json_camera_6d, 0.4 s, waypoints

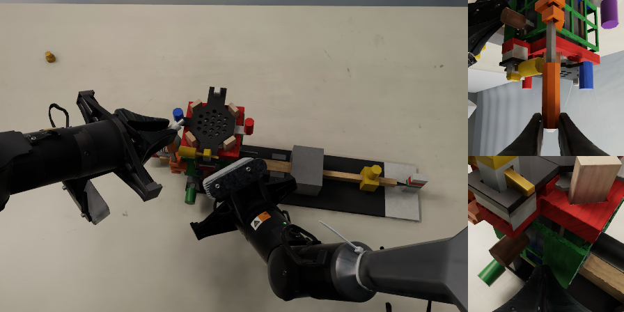R -12 43 669, -40 -39 83, 88 -43 22, 0. L -93 -30 556, 68 -22 70, -60 -72 35, 13. Camera 705, 1 -44 -90
{"right": {"position": [-0.012, 0.043, 0.669], "rotation": [-0.272, -0.815, -0.512, 0.876, -0.430, 0.219], "gripper": 0.000}, "left": {"position": [-0.093, -0.030, 0.556], "rotation": [-0.427, 0.659, 0.619, -0.599, -0.719, 0.352], "gripper": 0.013}}

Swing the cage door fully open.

{"right": {"position": [-0.012, 0.043, 0.669], "rotation": [-0.268, -0.812, -0.518, 0.877, -0.429, 0.219], "gripper": 0.000}, "left": {"position": [-0.093, -0.027, 0.565], "rotation": [-0.428, 0.658, 0.620, -0.601, -0.719, 0.348], "gripper": 0.000}}
